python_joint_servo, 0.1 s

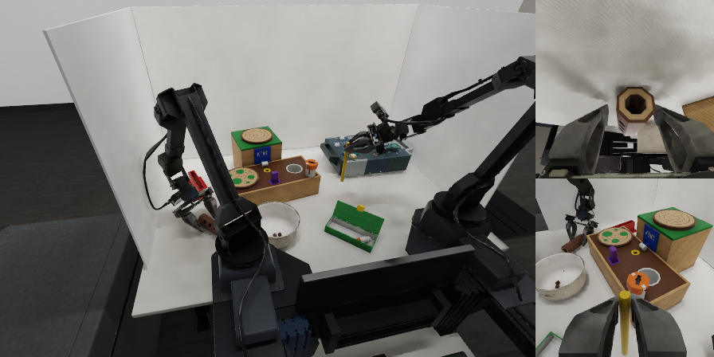R joints 3 -10 55 86 55 -129, 289 -101 233, 31 84 -44, 94 -35 1, 11. L joints 27 34 23 -10 67 -9, 248 389 26, -42 -39 -82, 68 -73 1, 59. Camera -402 323 664, 79 -17 -59, -21 -98 0
right.servo_j([0.044, -0.180, 0.959, 1.503, 0.956, -2.254])
right.gripper.move(0.011)
left.servo_j([0.472, 0.595, 0.400, -0.177, 1.168, -0.162])
left.gripper.move(0.059)

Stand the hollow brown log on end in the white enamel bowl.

right.gripper.move(0.000)
left.servo_j([0.470, 0.596, 0.401, -0.178, 1.166, -0.162])
left.gripper.move(0.019)
